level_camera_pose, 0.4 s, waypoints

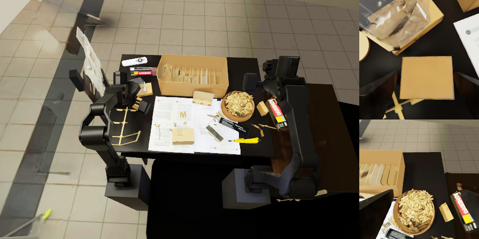R 329 662 516, 2 66 75, 100 1 -3, 86. L -203 900 554, 21 89 40, 90 -1 -44, 75. Camera 934, 1 89 46, 100 -1 0
R582665379502566575600501497086 L449725389521589540590499456075

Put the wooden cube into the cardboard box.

L450727389521589540590499456069
